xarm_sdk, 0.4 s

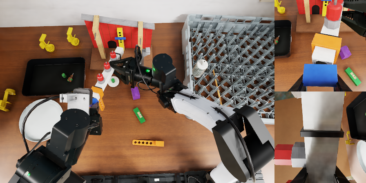R 385 100 230, 36 93 -8, -20 -1 -98, 24. L 238 158 256, 79 -13 -61, -10 -99 7, 31. Camera 70 27 792, 36 -1 -93, -4 -100 0
right.set_servo_cartesian([384.6, 100.1, 230.1, -94.8, 10.5, -22.1])
right.set_gripper_position(217)
left.set_servo_cartesian([237.8, 158.3, 256.4, 173.0, -52.4, -0.3])
left.set_gripper_position(274)

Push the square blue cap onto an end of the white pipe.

right.set_servo_cartesian([384.9, 100.0, 230.1, -94.8, 10.5, -22.2])
right.set_gripper_position(106)
left.set_servo_cartesian([239.7, 159.6, 259.6, 173.2, -52.1, -0.7])
left.set_gripper_position(169)
